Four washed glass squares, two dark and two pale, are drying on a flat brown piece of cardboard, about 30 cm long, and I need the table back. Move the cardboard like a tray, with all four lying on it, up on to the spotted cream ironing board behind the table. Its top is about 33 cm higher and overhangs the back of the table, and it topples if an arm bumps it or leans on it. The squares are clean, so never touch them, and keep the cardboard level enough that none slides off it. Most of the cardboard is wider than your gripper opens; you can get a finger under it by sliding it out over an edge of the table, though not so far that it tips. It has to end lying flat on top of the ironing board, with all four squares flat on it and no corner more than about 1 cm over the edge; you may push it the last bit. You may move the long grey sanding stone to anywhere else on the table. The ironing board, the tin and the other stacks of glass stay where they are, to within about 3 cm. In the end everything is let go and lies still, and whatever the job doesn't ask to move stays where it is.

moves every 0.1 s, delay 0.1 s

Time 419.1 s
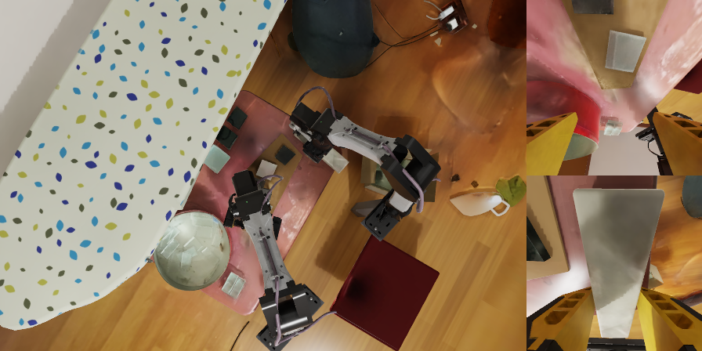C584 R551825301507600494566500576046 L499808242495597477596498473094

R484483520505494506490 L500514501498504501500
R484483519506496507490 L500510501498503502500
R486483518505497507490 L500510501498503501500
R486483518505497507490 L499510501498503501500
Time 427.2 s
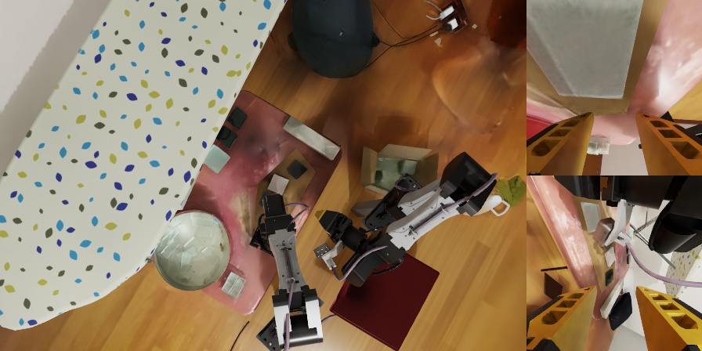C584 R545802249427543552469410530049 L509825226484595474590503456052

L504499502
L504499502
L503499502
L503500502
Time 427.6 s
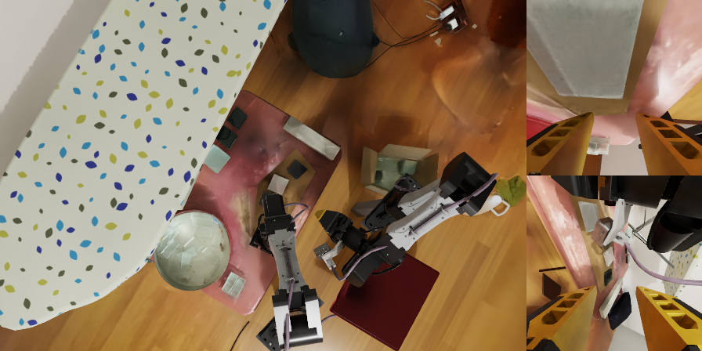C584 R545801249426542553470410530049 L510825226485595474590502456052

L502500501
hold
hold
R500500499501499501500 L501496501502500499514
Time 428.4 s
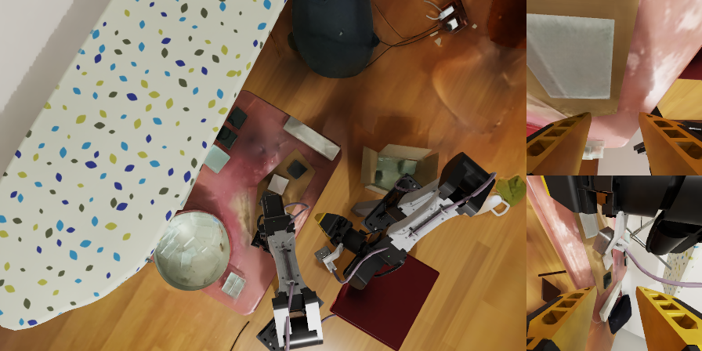C584 R544800246423539550473408529049 L513824226494597475591495458058

R507509488520492510500 L484480516517494499518
R507516487522493512495 L482487518516493501523
R508520489523495514495 L482491517515493502514
R508529496521497511495 L484494511510495504511
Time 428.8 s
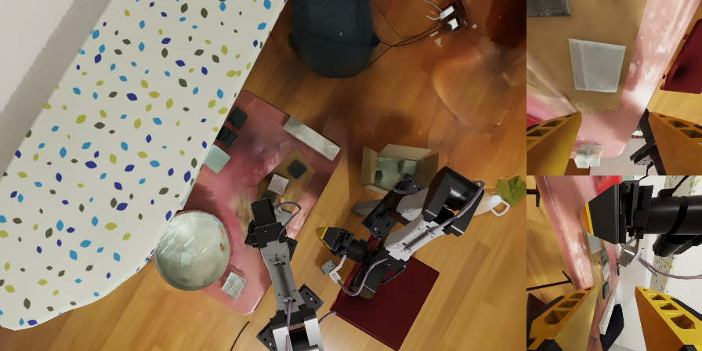C584 R544804238413522545485403517046 L512820230505599490593492465086

R508531504519499507500 L485494505507497505505
R507530508518501503500 L486495501504498507500
R506518510515501500500 L486496499503498508500
R505515510511500499500 L486496498502499508500
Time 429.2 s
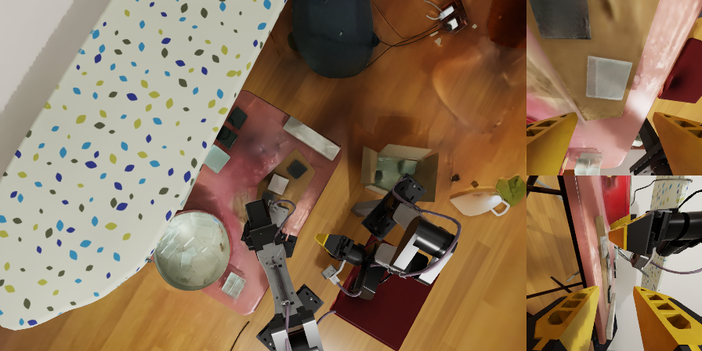C584 R545815235411508545494400506042 L512819233509600497594491468094

R503514508507500499500 L485496496501499509500
R504517509508500498500 L485497496501499509500
R504516510508499497500 L485497496501499509500
R504512509508499497500 L486497496500499509500
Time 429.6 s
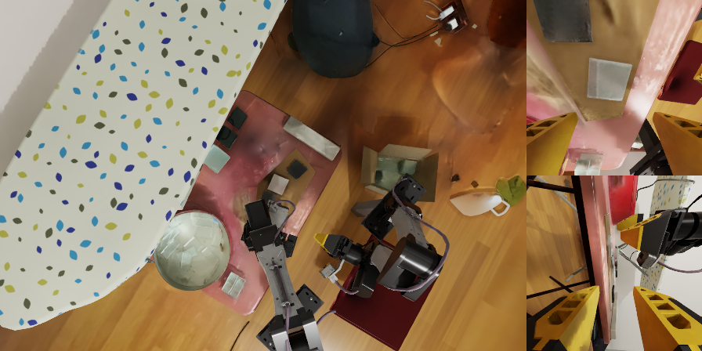C584 R545820235411505545496400505042 L512819234509600499594491468094

R504510509508499497500 L488499495499500508500
R503510509509499496500 L490500496498500506500
R503510509509500496500 L493501497499500504500
R503510509509500496500 L496500499
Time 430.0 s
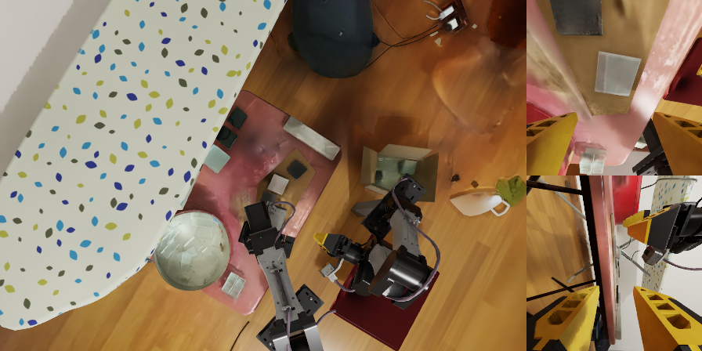C584 R545823235411505545497400505042 L509818233503600499595497469094

R503507508508500497500
R503503508507500497500
R503501507506500497500
R503500507506500497500
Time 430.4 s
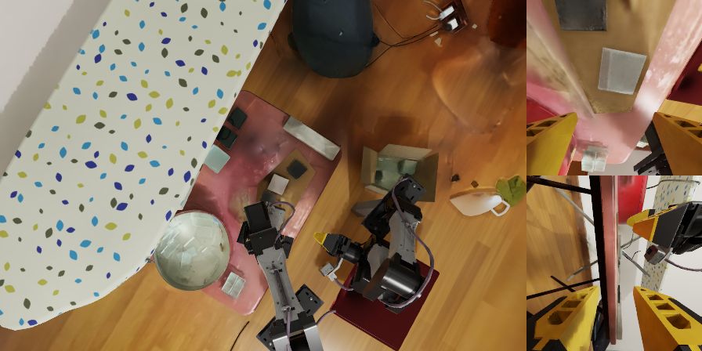C584 R545825235411505545496400503042 L508818233501600498595498469094

R503501508506500497500
R503501508505500498500
R502501506504500498500
R501500504503500498500
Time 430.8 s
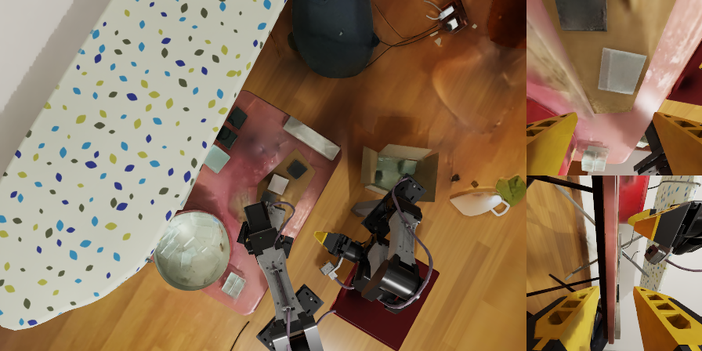C584 R545825236411505545495400500042 L508818233501600499595498469094

R500500502
hold
hold
hold
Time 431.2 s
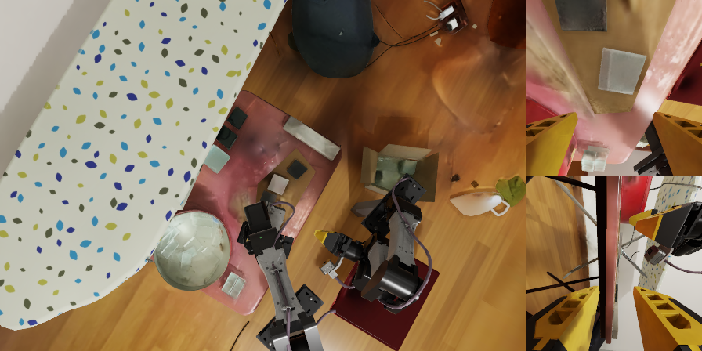C584 R546825237411505545494400498042 L508818233501600499595498469094

hold
hold
L499504499
L498508498
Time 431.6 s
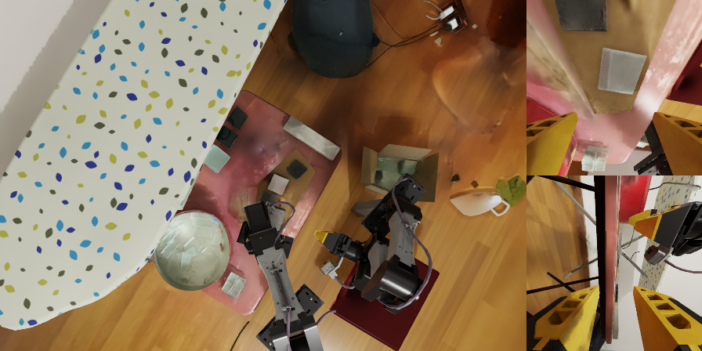C584 R546825236411504545494400498042 L508818233501600499595499469094

L498515496
L498520496
L500520495
L501519495497500499500
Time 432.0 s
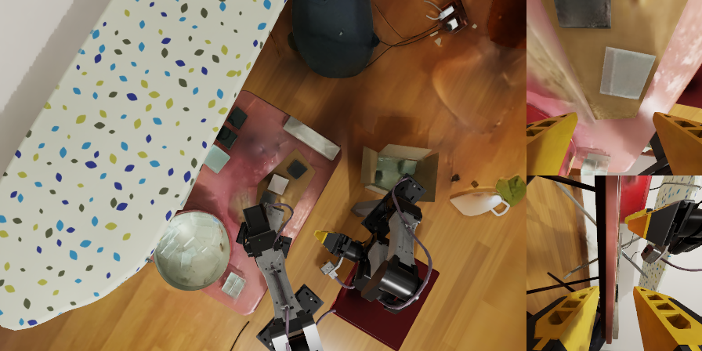C584 R546825236411505545494400498042 L507822233500600502595500469094

L502515495496499499500
L501511496496499499500
L501508497497500499495
L501507498497500499495
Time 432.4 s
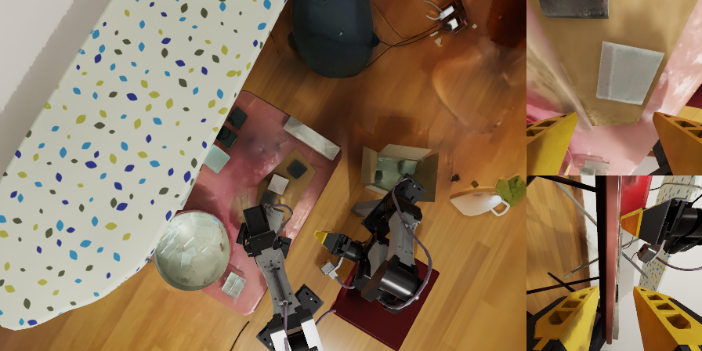C584 R546825236411505545494400498042 L507825232500600501595500468093

L501507497497500499494
L501506497497499499494
L501503498498500499494
L501500499499500499494
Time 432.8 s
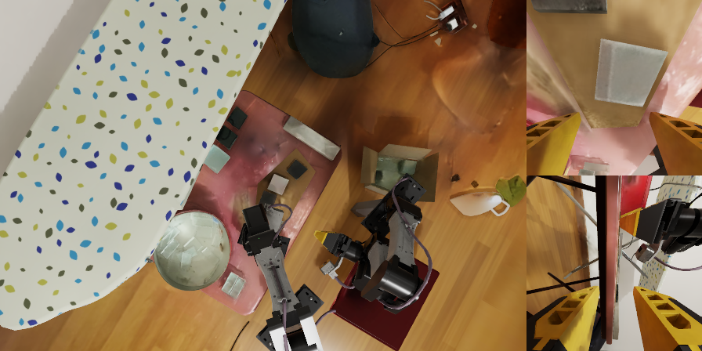C584 R546825236411505545494400498042 L507826232501600500595499468084

L501497499499500499494
L502494499499500499494
R499500502500501501500 L504493496499500499494
R498499504500502501500 L506492494500501499494
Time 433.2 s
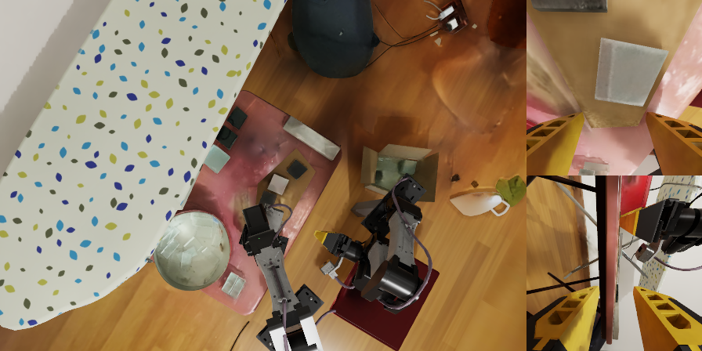C584 R545825236411505545494400499042 L507826231501600499595499468075

R497499508501504500500 L509492490501502500494
R497499511503505499500 L512493486501504500494
R496500512503506499495 L515495481501505500494
R496500512503506499495 L516496481501506500494
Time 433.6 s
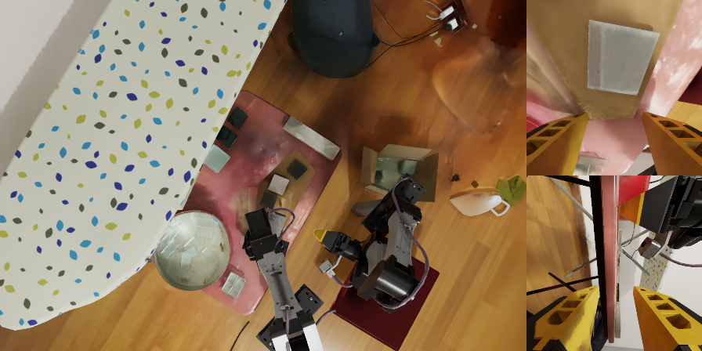C584 R545825238412505548495400501041 L509825228501600499595499467066

R497499509503504499500 L512496487501505500494
R498499507502504499500 L511496489500504500494
R498499507503504499500 L510497489500504499494
R498500507502504499500 L511497488500504499494
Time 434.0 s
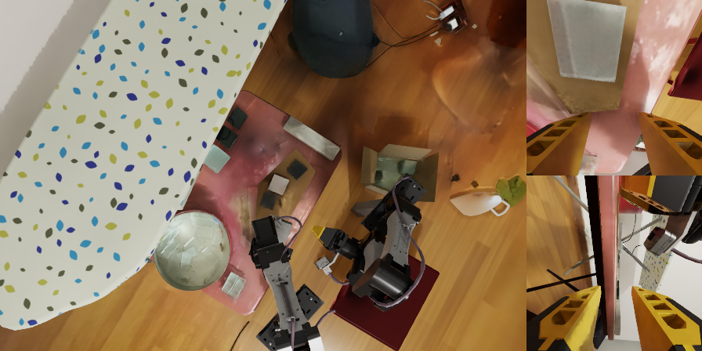C584 R544825241415505552495400501038 L512824223501600499593499464057

R498499506502503499500 L508497492501503500494
R498499506502503500500 L508497493501503500494
R497498507502504500500 L508497492
R497499508502504499500 L508497492500503500500
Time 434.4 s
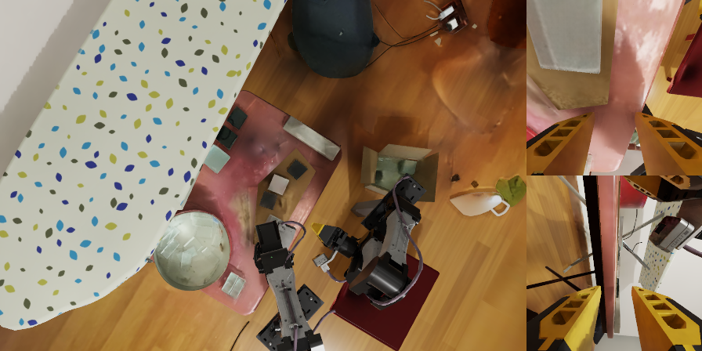C584 R543825243416505555495400501038 L514825220501600499592499462049

R498499506503503499500 L506497494
R498500505503503499500 L505497495
R498500506503503498500 L505497495
R498500505503503499500 L505497496
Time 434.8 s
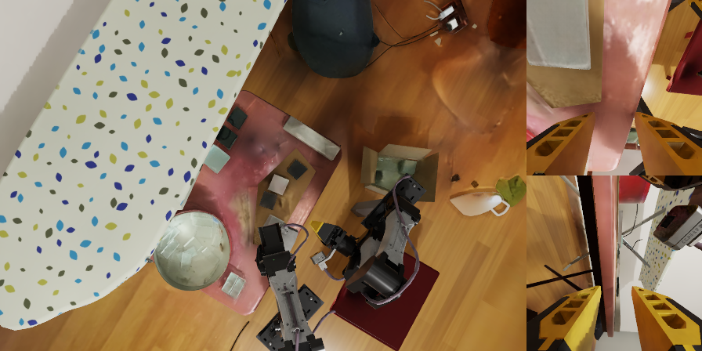C584 R543825245418504557495400501038 L515824219501600499592499460048

R499499502 L504497497
L503497497500501500535
L503498497500501500535
L502497498500501500517
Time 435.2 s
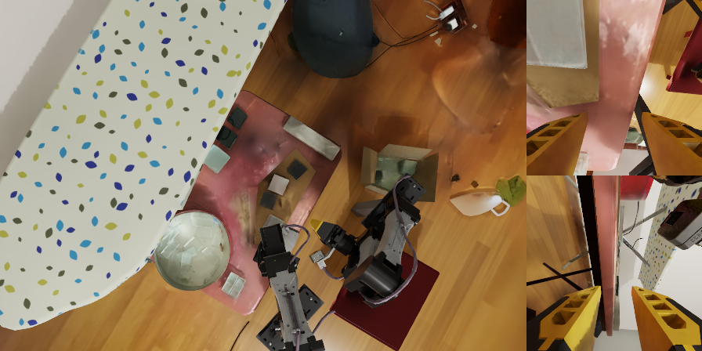C584 R542825246419504558495400500038 L516824218501600499591499459074

L502498499
hold
hold
hold
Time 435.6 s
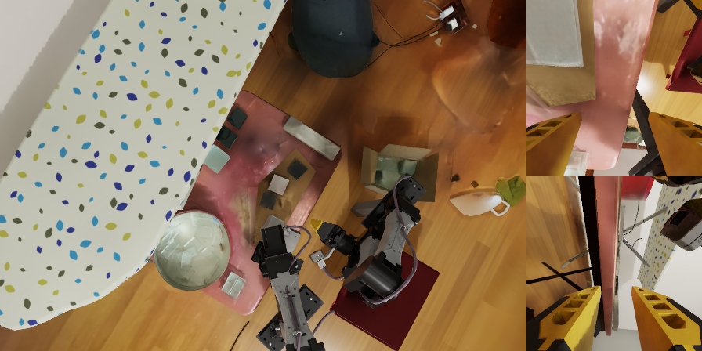C584 R542825246419504559494400498038 L517824218501600499591499458083

hold
hold
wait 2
L499495502
L498490503
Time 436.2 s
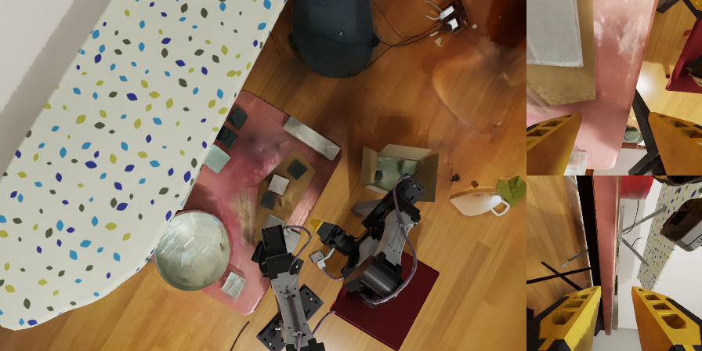C584 R542825246420503559494400498038 L517824218501600498591499459083

L492485513501498500506
L486481527504496500506
L481485536504494501506
L479491535502493500500
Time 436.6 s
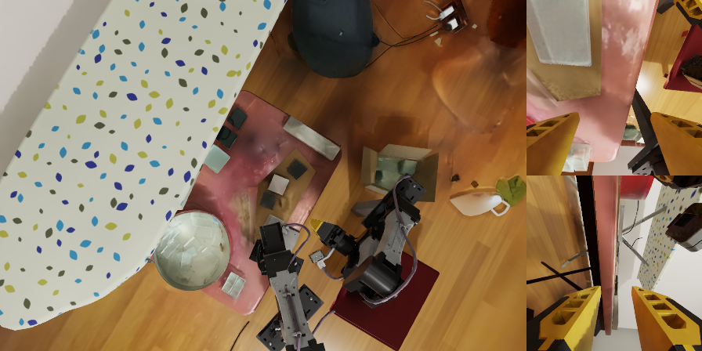C584 R542825246420503559494400498038 L515820220501600498592498460090

L479499532501492500500
L480503531502492500500
L486503522501494500500
L489506518502496500500
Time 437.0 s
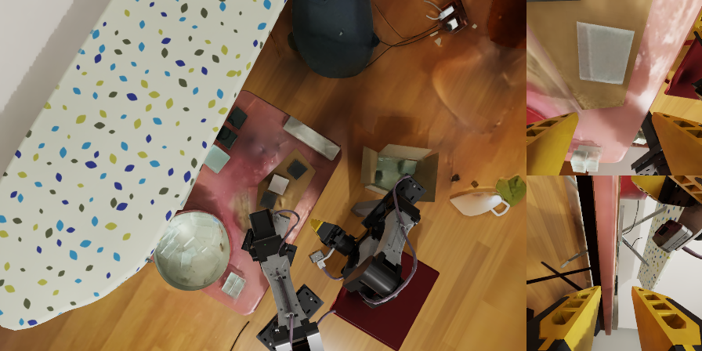C584 R542825246420503559494400498038 L511821227502600496594497466092

L491510515503497501500
L492508512503498501500
L494509507
L495511504
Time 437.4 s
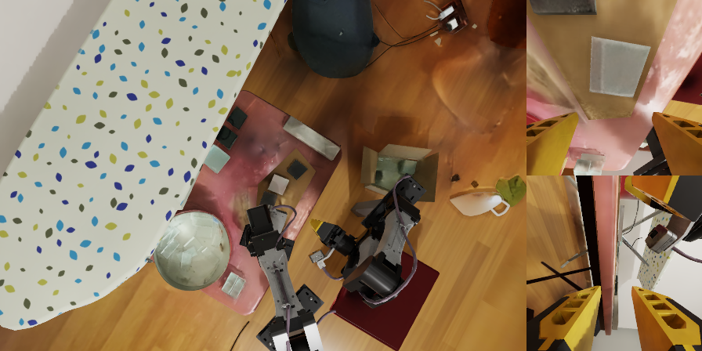C584 R542825246420503559494400498038 L509823231501600498595498468092

L496511502
L497513499
L497513499
L497512498
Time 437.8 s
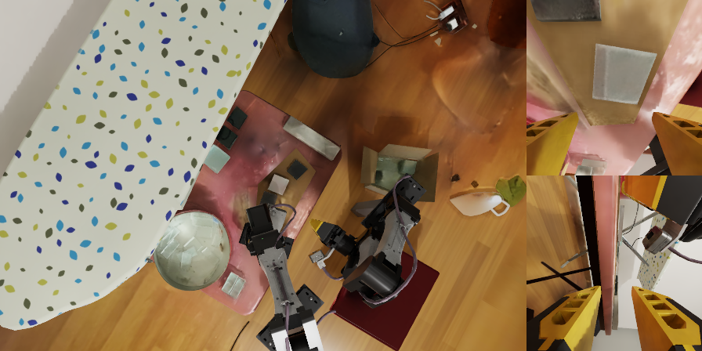C584 R542825246420503559494400498038 L509825232501600499595499468092

L498510498
L497509499
L497508499499498499495
L497508499499499499495
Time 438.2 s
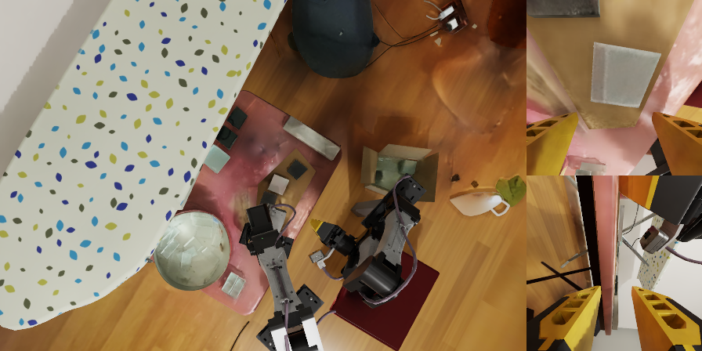C584 R542825246420503559494400498038 L509826232501600499595499468091

L498508498499499499494
L498508497498499499494
L498508497498499499494
L499508496498499499494
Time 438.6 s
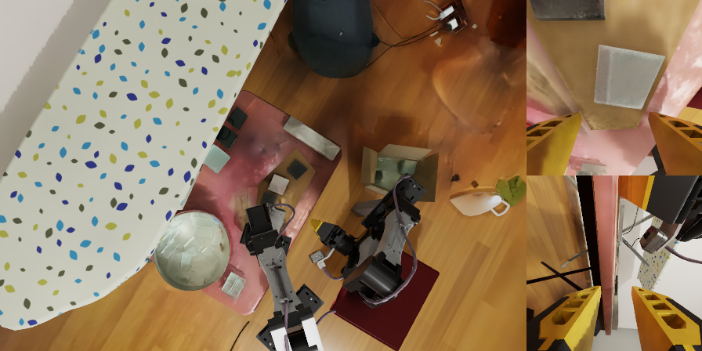C584 R542825246420503559494400498038 L508826232500600500595500469082

L500508496498500499494
L501508496497500499494
L501508495497500499494
L500508495497500499494
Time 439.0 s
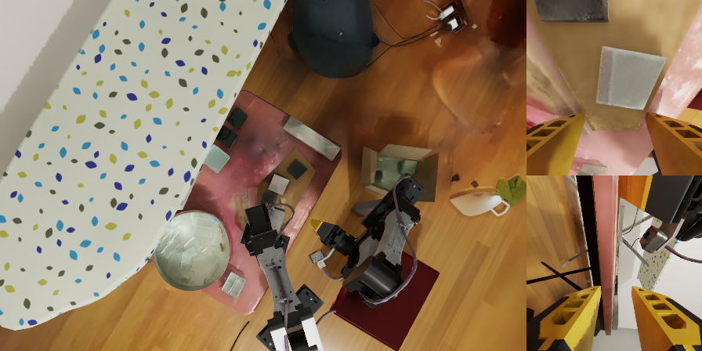C584 R542825246420503559494400498038 L508826233500600501595500469075

L500508495497500499495
L501508495497500499495
L501504495497500499507
L500501495497500499500
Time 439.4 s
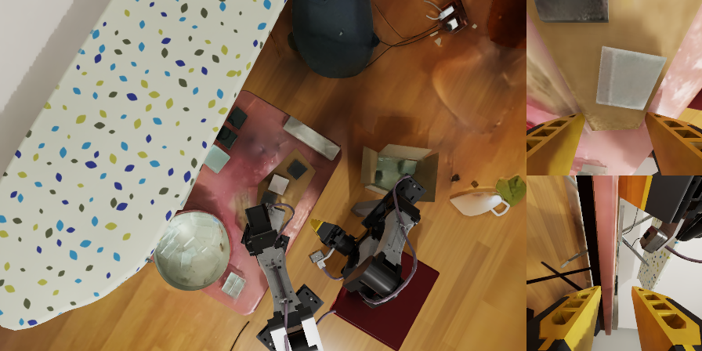C584 R542825246420503559494400498038 L508826233500600501595500469074

L500501495
L500501497
L500501497
L500501497
L500501497
L500501497
L500501497
L500501498
L500501498
L500501498
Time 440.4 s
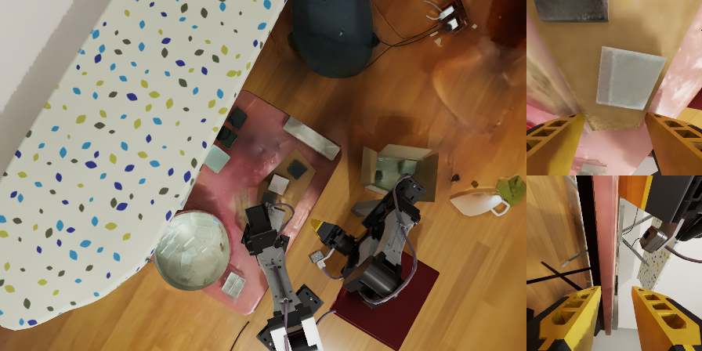C584 R542825246420503559494400498038 L508826233500600500595500469074

L500501498
L500501498
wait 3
L501500498
L501499498
L503497496
L505495495
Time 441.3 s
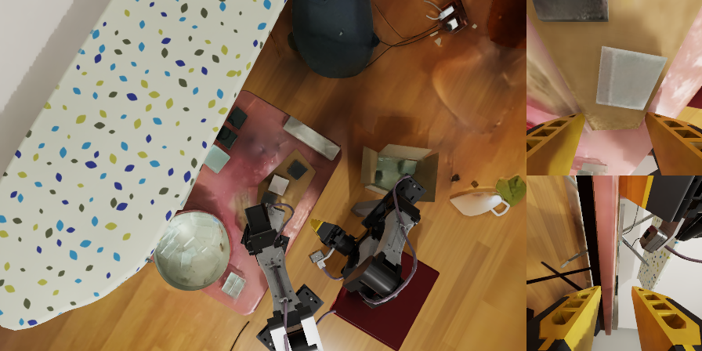C584 R542825246420503559494400498038 L508826232501600499595499469074

L508495492501502500500
L511494490502503500500
L513495486502504500500
L514495487503506501507
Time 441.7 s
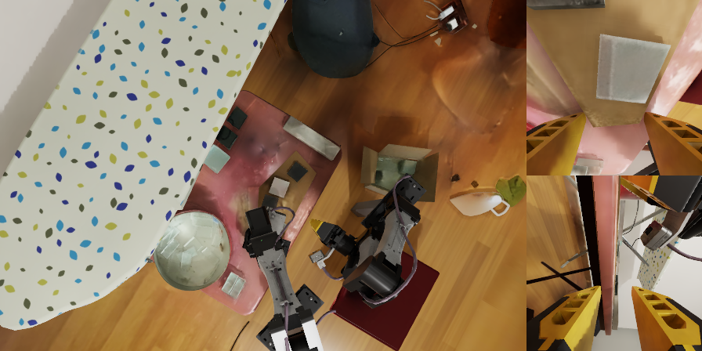C584 R542825246420503559494400498038 L510825228502600496595497469072

L515495488504507501500
L515496489505507501507
L500500500500500500500
L500500500500500500507
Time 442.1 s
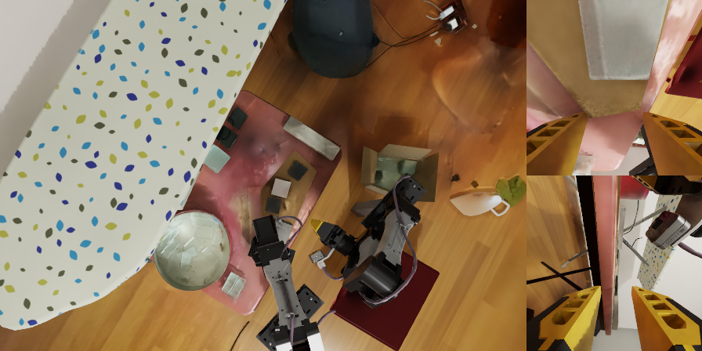C584 R542825246420503559494400498038 L513825222502600495594497465068

L500500503
L500500503503501501507
L500500503
L501500503503501501507
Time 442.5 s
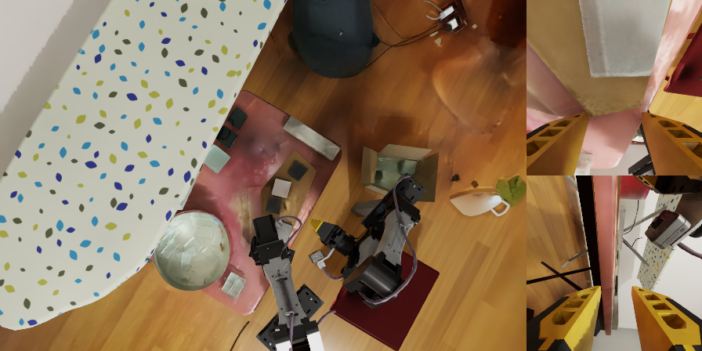C584 R542825246420503559494400498038 L513825222502600493594496465065

L501500503
L501500503503501500507
L502500501
L502500501502501500507
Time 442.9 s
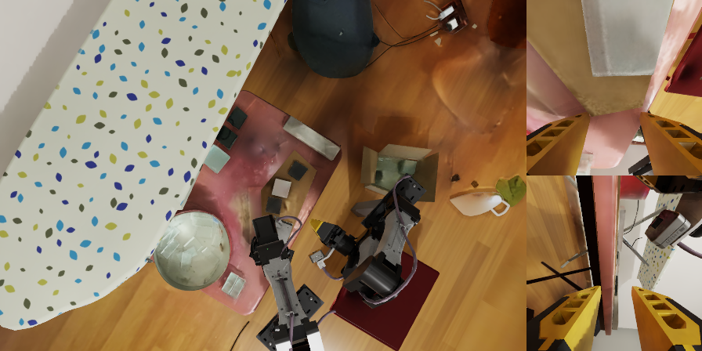C584 R542825246420503559494400498038 L513825222502600493594496465061

L502500501
L501500501500500500507
hold
L501500501500500499507
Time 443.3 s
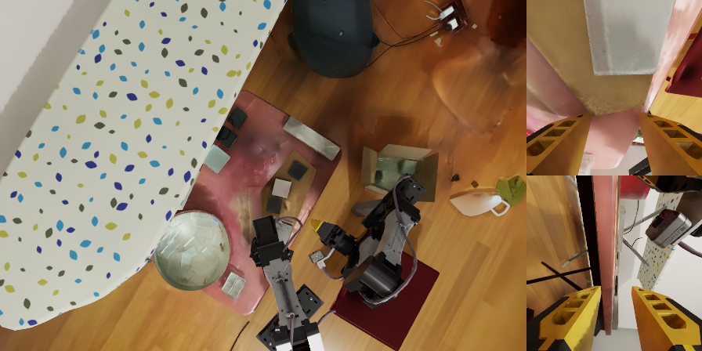C584 R542825246420503559494400498038 L513825222501600494594497465058

hold
L501500501500500499507
hold
hold
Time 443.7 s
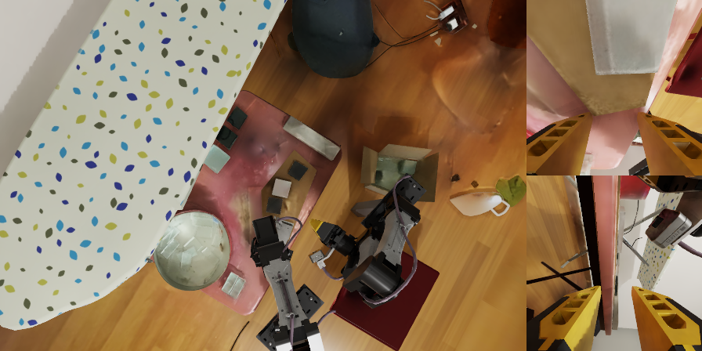C584 R542825246420503559494400498038 L513825221501600494594497465055

hold
hold
L501498501500500500537
L501497502500500500537
L498497503501499502518
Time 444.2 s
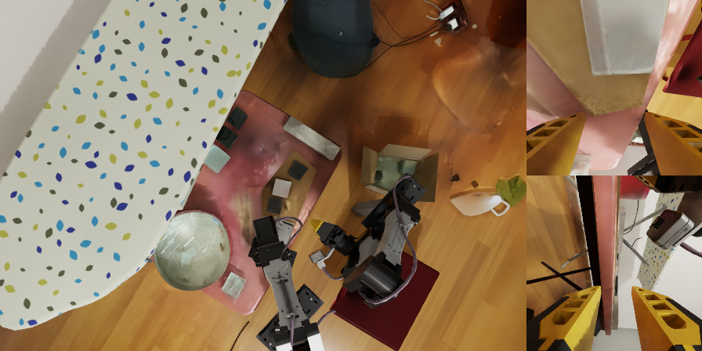C584 R542825246420503559494400498038 L514825221504600494594495465082

L497498504501498503500
L498497508502495503500
L499496511503493504500
L500495516504490504500
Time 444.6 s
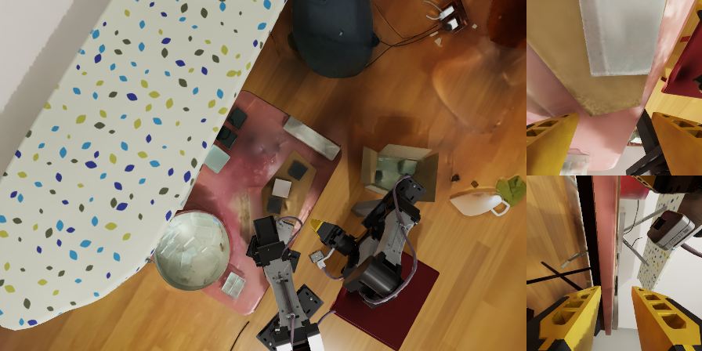C584 R542825246420503559494400498038 L514825222504600494594494467091

L501494519505489504500
L500496521506489504500
L500497522506490504500
L499501519505492504500
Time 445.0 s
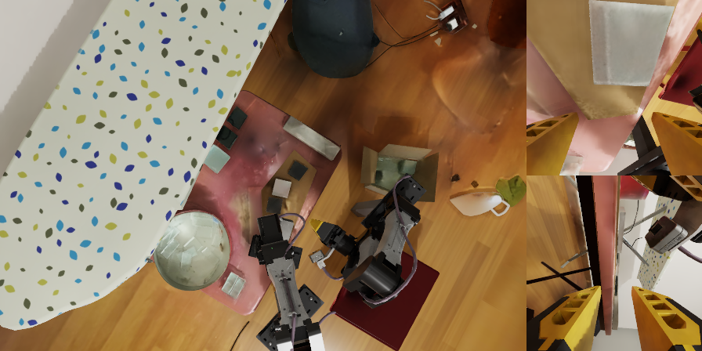C584 R542825246420503559494400498038 L516825224503600496597497476091

L498504515504495503500
L497506512503497502500
L498508507
L499508504
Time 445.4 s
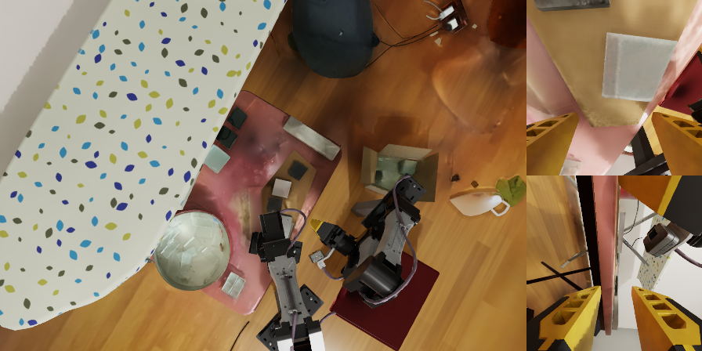C584 R542825246420503559494400498038 L516826227501600500598499481091

L499508503
L499508502500500501494
L499508502500501501494
L500508501500501501487
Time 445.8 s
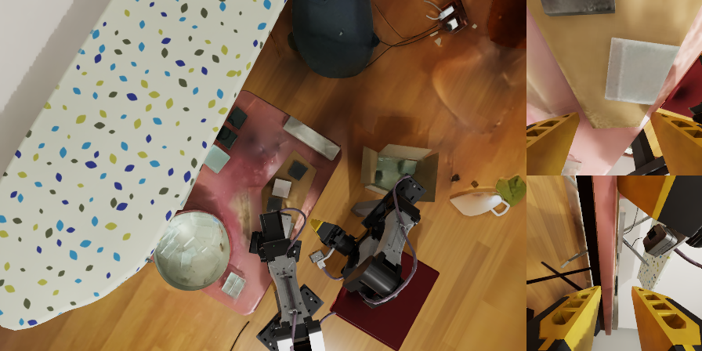C584 R542825246420503559494400498038 L515826228500600501598500482087

L500506501499501501487
L500506499499501501487
L500506498498501501487
L500506497498500501487
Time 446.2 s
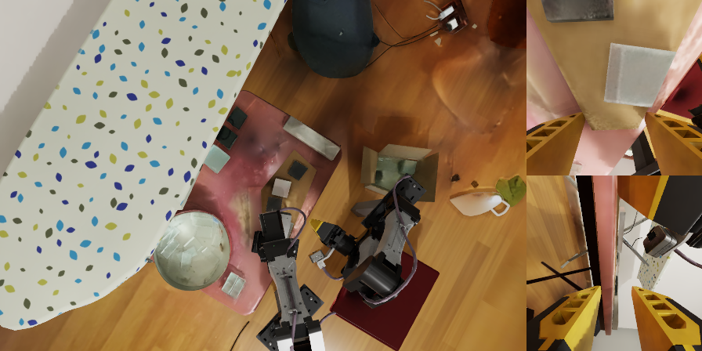C584 R542825246420503559494400498038 L515826229500600502598500482074

L500506497498501501494
L500506497498501501494
L500504498498501501494
L500502497498501501504
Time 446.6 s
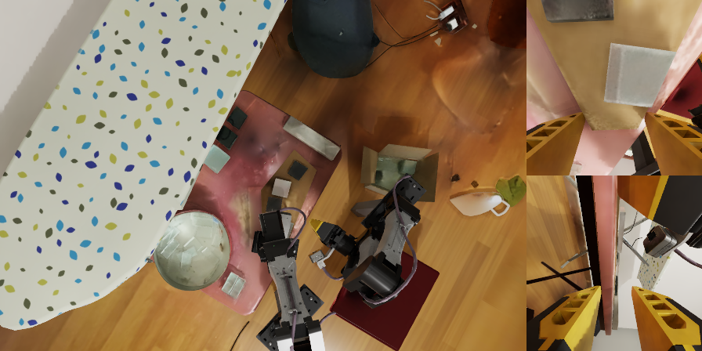C584 R542825246420503559494400498038 L515826229500600502598500482074

L500499498
L500496498
L499494499
L499492500
L499492501
L498492504
L498492504
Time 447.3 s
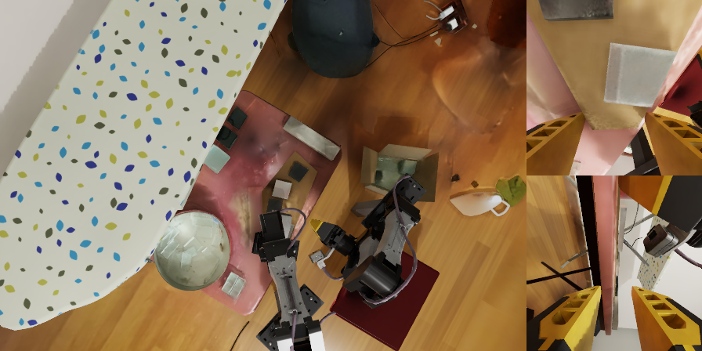C584 R542825246420503559494400498038 L516826227501600500598499481074

L498492505
L498492505
L498492505
L497492507503500502500
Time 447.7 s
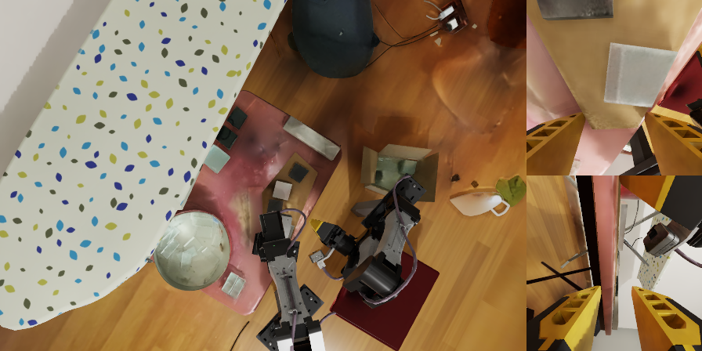C584 R542825246420503559494400498038 L516825227501600499598498481074

L497493508503500502500
L497494508503500502500
L497494508503500502500
L497496506503500502500
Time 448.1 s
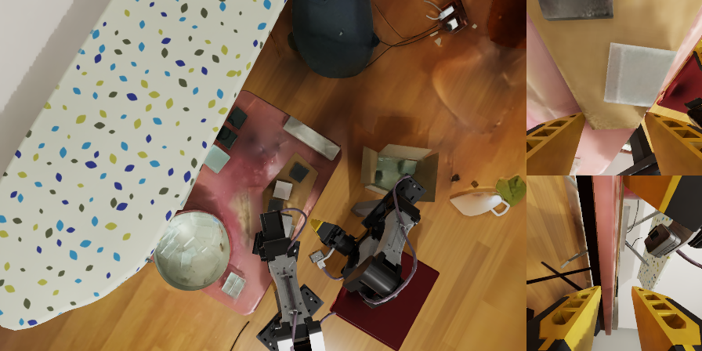C584 R542825246420503559494400498038 L516825227501600499598498481074

L497497504
L497498501
L498500500
hold
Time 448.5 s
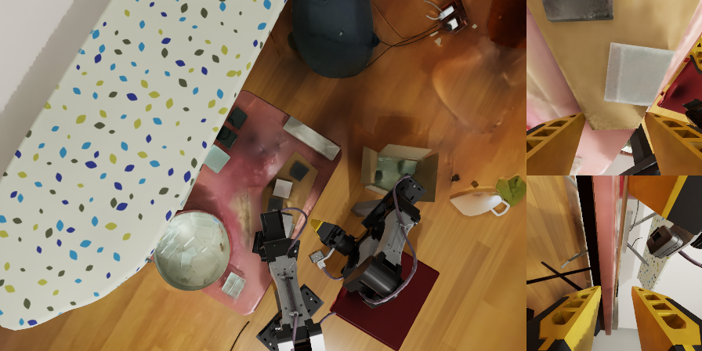C584 R542825246420503559494400498038 L516824228501600501598499481073

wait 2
L499500499
L499500498500501501500
L500500497500502500500
L501500495499503500500
L502500493499504500500
L503501491499506499500
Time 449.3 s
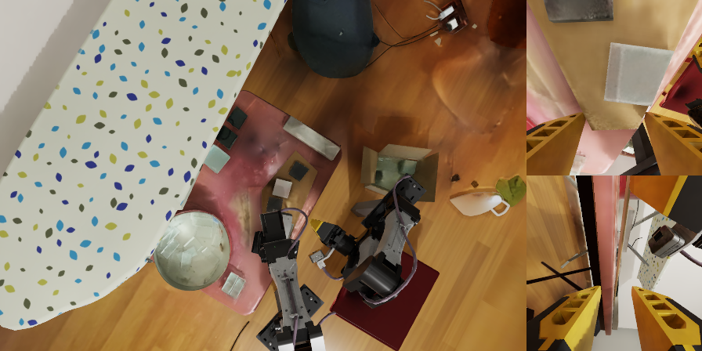C584 R542825246420503559494400498038 L515823228499600502598502480073

L504501489499507499500
L506503485497509499500
L507505481496510499500
L507508478495511498500
